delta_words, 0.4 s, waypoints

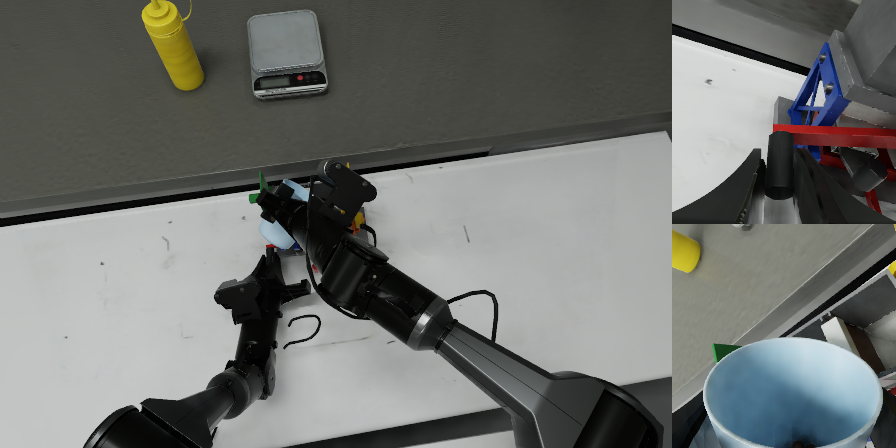R -60 587 271, -36 66 66, 75 62 -22, 72. L -118 750 237, 3 35 94, 94 -33 9, 13. Camera 794, 0 92 38, 100 0 0

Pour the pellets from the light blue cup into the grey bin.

R right 1 down 2 near 1 tipaway 0 close 7 L right 0 close 13
